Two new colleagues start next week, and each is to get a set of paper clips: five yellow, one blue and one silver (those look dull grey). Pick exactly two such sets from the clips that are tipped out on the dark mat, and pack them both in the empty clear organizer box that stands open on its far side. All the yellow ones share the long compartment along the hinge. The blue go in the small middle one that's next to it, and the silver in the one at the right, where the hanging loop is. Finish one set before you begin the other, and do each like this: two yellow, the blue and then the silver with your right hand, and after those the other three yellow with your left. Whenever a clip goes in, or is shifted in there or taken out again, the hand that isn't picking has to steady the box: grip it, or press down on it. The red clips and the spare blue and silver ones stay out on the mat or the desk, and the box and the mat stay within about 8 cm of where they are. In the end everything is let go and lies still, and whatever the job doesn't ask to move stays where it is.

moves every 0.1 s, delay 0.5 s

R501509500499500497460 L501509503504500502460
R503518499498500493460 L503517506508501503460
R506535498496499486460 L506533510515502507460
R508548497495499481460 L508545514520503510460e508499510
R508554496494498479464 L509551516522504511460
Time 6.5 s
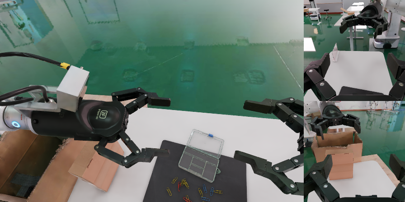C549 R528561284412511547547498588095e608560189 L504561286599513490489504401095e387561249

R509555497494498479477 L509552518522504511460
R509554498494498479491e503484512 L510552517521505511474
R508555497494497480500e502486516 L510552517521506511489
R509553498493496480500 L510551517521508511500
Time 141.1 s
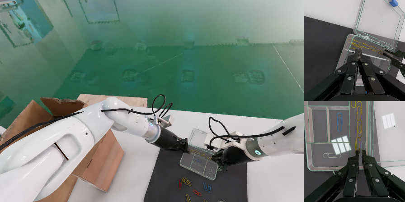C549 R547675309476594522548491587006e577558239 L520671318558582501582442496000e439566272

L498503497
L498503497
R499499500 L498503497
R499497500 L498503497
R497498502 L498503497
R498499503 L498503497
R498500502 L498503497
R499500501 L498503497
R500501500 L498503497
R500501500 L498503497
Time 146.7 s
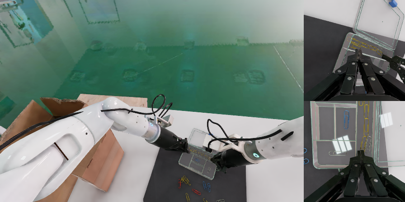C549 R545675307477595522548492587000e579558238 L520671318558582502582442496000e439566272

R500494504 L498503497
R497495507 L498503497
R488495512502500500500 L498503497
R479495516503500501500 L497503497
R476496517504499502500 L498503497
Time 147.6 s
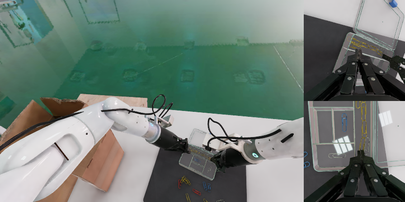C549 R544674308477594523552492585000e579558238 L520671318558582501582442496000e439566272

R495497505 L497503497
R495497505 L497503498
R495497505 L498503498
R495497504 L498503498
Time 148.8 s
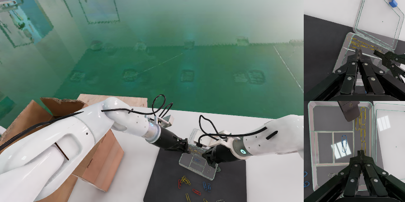C549 R537675313475593525551491585000e575559240 L520671318558582501582442496000e439566272

R498499501 L498503498
R496499501501500500500 L497503498
R497500501 L497503498
R501503499 L498503498
R503504498 L498503497
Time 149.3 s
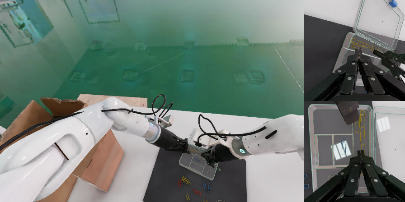C549 R536674313474593526551491585000e575559240 L520671318558582501582442496000e439566272

R503504499 L497503498
R503503499 L497503498
R501502498 L498503498
L498503498
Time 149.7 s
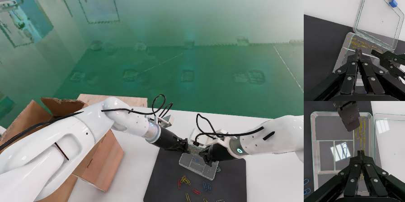C549 R534674314473593527552490585000e575559240 L520671318558582501582442496000e439566272

R501501499 L497503498
R502501499 L497503498
L498503498
L498503497
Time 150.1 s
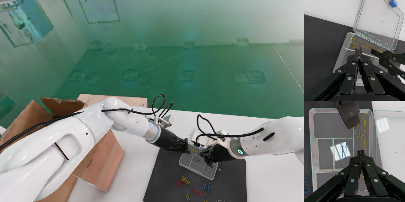C549 R535675314474593527552490585000e575560240 L520671318558582501582442496000e439566272

L497503498
L497503498
L498503498
R500500499 L498503498
L497503498
R500501499 L497503498
L498503497
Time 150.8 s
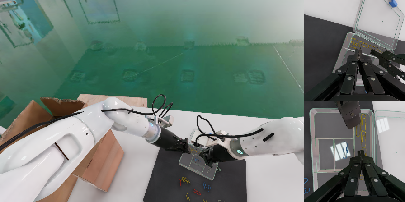C549 R535675314474593527552490585000e575560240 L520671318558582501582442495000e439566272

L498503498
R500501500 L497503498
R500501501 L497503498
R501501502 L498503498
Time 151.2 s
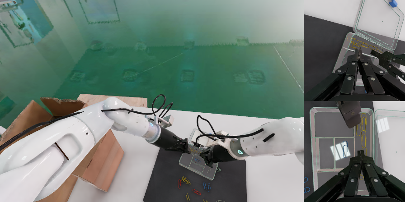C549 R535675313474593527552490585000e575560240 L520671318558582501582442496000e439566272

R501500503 L498503498
R502500503 L497503498
R502500503 L497503498
R501500502 L498503497
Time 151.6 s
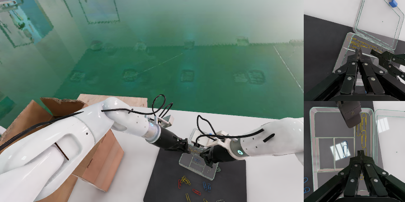C549 R535675313474593527551490585000e575560240 L520671318558582501582442496000e439566272

R501500502 L498503497
L497503498
L497503498
L498503498
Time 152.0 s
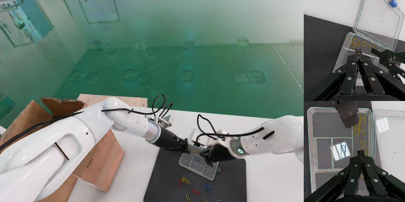C549 R535675314474593527551490585000e574560240 L521671318558582501582442496000e439566272

L497503498
L497503498
L497503498
L498503498
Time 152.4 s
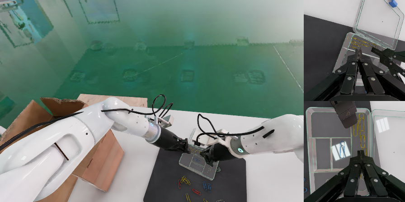C549 R536675315474593526552490585000e573560241 L521671318558582501582442496000e439566272

L498503498
R500498500 L497503498
R500496500 L497503498
R502495498 L498503498
R505494497 L498503497
R513496492500500498500 L497503498
R519498489499500498500 L497503498
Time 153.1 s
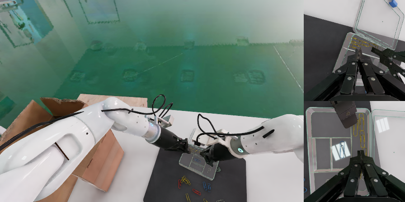C549 R536675314474593526552490585000e573559241 L521671318558582501582442496000e439566272

R521499489498499498500 L498503498
R520499490498500498500 L498503498
R512499494 L497503498
R508501496 L497503498
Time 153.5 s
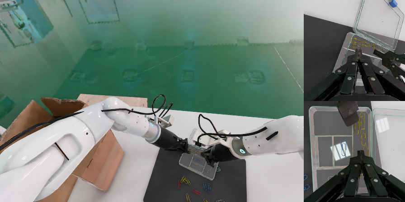C549 R537674313474593527552490585000e576559239 L521671318558582501582442496000e439566272

R503501498 L497503498
R501502499 L498503498
L498503498
L497503498
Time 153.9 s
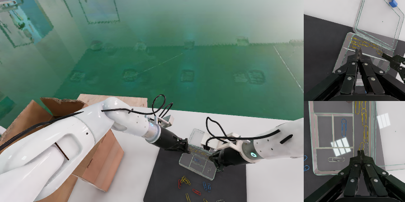C549 R544674309477594524551491585000e580558237 L521671318558582501582442496000e439566272

R498499502 L497503498
R498499502 L498503498
R498499501 L498503498
R498499501 L497503498
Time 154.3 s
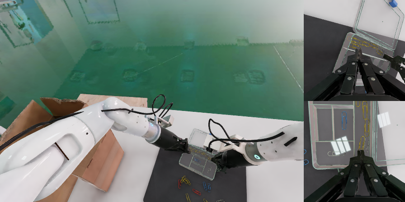C549 R546675307477594524551491585000e582558236 L521671318558582501582442496000e439566272

L497503498
L498503498
L498503498
R500500501 L497503498
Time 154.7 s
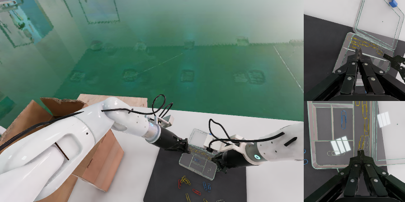C549 R546675307477594524551491585000e581558236 L521671318558582501582442496000e439566272

R500502500 L497503498
R499502500 L498503498
R499502500 L498503498
R497501501 L497503498
R496501502 L497503498
R495501503 L498503498
R495501503 L498503498
R497501502 L497503498
R497501502 L497503498
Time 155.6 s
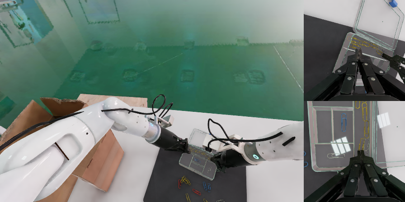C549 R545675308477594524551490585000e581558237 L521671318558582501582442496000e439566272

R497501502 L498503497
R497501501 L498503498
R497501501 L497503498
R497501502 L497503498
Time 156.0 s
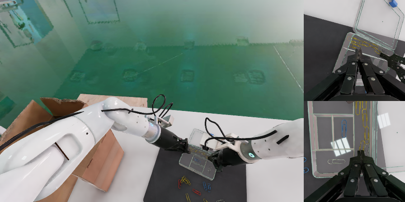C549 R543675309477594524551491585000e579558238 L521671318558582501582442496000e439566272

R498501501 L497503498
R499501501 L498503498
R499502501 L498503498
L497503498
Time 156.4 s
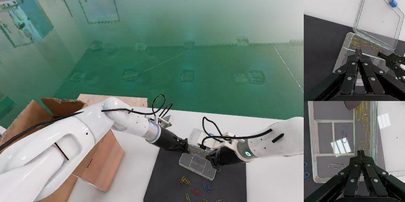C549 R541675310477594524551491585000e577558239 L521671318558582501582442496000e439566272

L497503498
R502501498 L497503498
R502501498 L498503498
R502501499 L498503497
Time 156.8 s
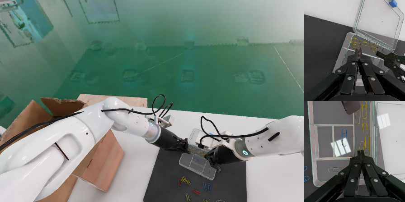C549 R539675311477594524551491585000e576558240 L521671318558582501582442496000e439566272

R502501499 L497503498
R502501499 L497503498
L497503498
L497503498
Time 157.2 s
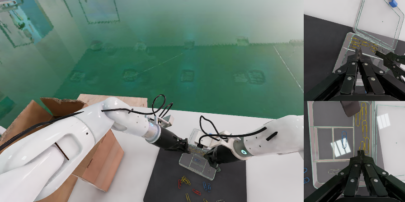C549 R539675311477594525551490585000e575558240 L521671318558582501582442496000e439566272

R499501500 L498503498
R497501502 L497503498
R497500502 L497503498
R496500502 L497503498
R496499501 L497503498
R497498501 L498503498
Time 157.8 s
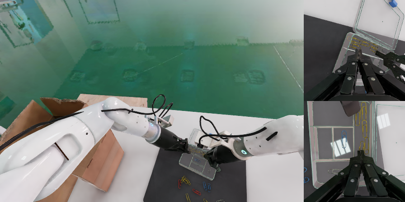C549 R539675311477594525551490585000e575558240 L521671318558582501582442496000e439566272

R500496500 L498503498
R503494500 L497503498
R507494500500500501514 L497503498
R509495501500500501509 L497503498
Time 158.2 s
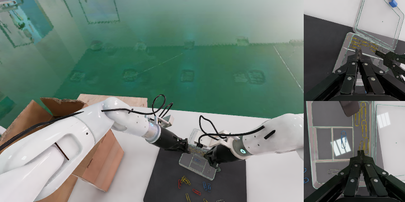C549 R539675312477594524551491585000e574558241 L521671318558582501582442496000e439566272

R508498502500501501507 L497503498
R505499503 L498503498
R501500502 L497503498
R500500502 L497503498
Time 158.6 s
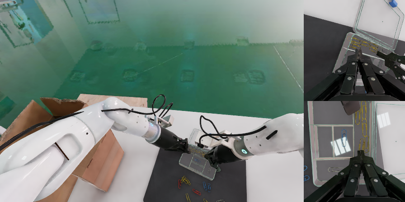C549 R540674311477594524551491586001e575558240 L521671318558582501582442496000e439566272

R499499503 L497503497
R498498503 L497503497
R497498503 L497503498
R497498503 L497503498
